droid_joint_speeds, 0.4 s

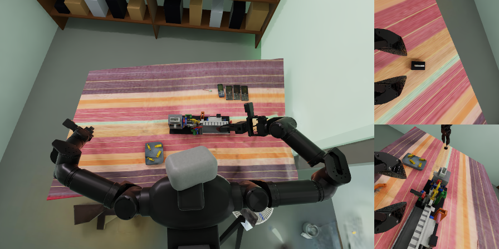R joints 75 -91 -65 -121 -115 44 8, 356 -195 254, 23 71 -67, 38 -70 -61, 48. L joints 72 116 15 -70 160 3 18, 424 692 68, 31 38 -87, 78 -62 1, 41. Camera 66 0 1286, 30 0 -96, -5 -100 -2

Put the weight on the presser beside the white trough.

[0.00, 0.00, 0.00, 0.00, 0.00, 0.00, 0.00, 0.47, 0.41, 0.14, 0.23, 0.32, 0.09, 0.05, -0.08, 0.54]
